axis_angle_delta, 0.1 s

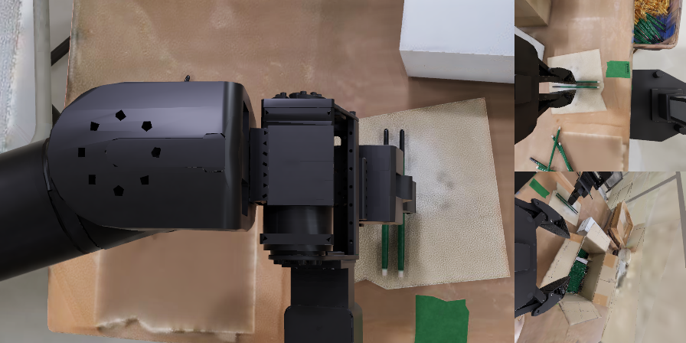R 372 -446 242, 74 30 -60, 38 -93 -1, 92. L 347 -113 22, 0 -5 -100, 0 100 -5, 11. Camera 297 -207 698, 11 30 -95, 3 -95 -30

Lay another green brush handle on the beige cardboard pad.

left position: 0.1 0.7 2.6; rotation: -0.20 0.97 0.15 0.1; gripper: 1.8
